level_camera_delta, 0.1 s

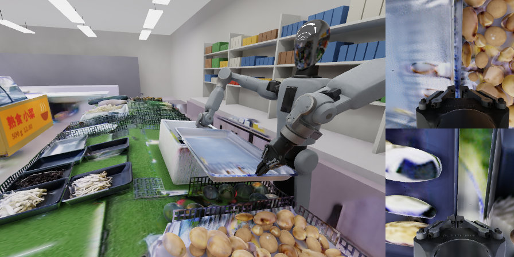R -17 581 1274, -39 92 5, 29 17 -94, 3. L 245 362 602, -40 89 23, 19 33 -92, 10. Camera 593, 0 29 96, 100 0 0

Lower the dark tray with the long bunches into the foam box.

R500506501500500500497 L500500500500500500490
